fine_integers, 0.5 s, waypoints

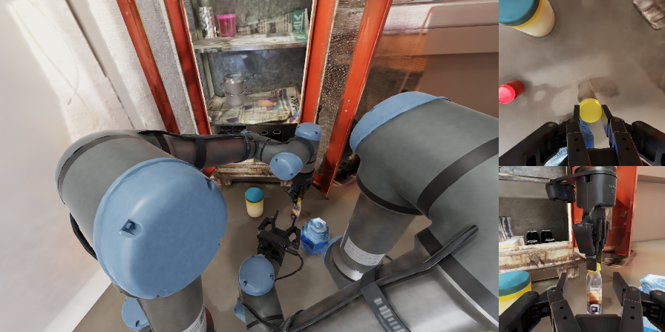R 290 -65 167, 94 -33 -3, -33 -94 0, 59. L 391 -118 148, 0 0 -100, 69 -72 0, 29. Camera -112 -9 744, 75 12 -65, 11 -99 -6
29037,-6507,16705,20753,-3542,20087,5940,39124,-11762,14794,29109,11713,37,2938

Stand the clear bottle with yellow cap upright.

29038,-6505,16709,20729,-3528,20102,5973,39193,-11714,13252,29103,11724,1,0
